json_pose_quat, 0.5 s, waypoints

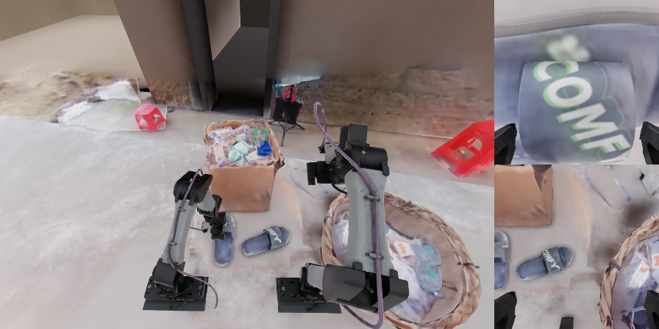R 278 -271 590, 49 0 -87, 2 -100 1, 90. L 311 118 64, 0 -26 -96, 100 3 -1, 89. Camera -125 -25 1107, 66 1 -75, 1 -100 -1
{"right": {"position": [0.278, -0.271, 0.590], "rotation": [0.003, 0.967, 0.009, 0.254], "gripper": 0.090}, "left": {"position": [0.311, 0.118, 0.064], "rotation": [0.091, 0.690, 0.711, -0.097], "gripper": 0.089}}

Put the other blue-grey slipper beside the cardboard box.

{"right": {"position": [0.283, -0.229, 0.427], "rotation": [-0.011, 0.976, 0.070, 0.205]}, "left": {"position": [0.307, 0.155, 0.247], "rotation": [0.148, 0.804, 0.576, 0.002], "gripper": 0.090}}
